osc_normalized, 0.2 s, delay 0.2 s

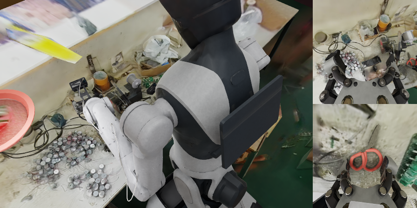R 346 -149 8, 33 7 -94, 27 -96 2, 93. L 451 234 262, 80 -13 -59, -15 -99 2, 121. Camera -304 467 1132, 47 -41 -78, -66 -76 0

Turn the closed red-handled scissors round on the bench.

[0.002, 0.004, 0.012, -0.005, -0.019, -0.347, 0.14, 0.000, 0.000, 0.000, 0.000, 0.000, 0.000, -1.00]
